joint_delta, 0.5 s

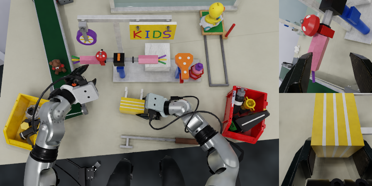R joints -48 -38 44 15 33 16 48, 318 10 22, 13 86 -50, 99 -15 0, 46. L joints -43 58 -14 -5 0 16 -43, 395 162 162, 78 -46 -43, -59 -31 -74, 49. Camera 138 14 821, 28 0 -96, -2 -100 0

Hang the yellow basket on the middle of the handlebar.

R500500500500500500500490 L584435607511324498476501
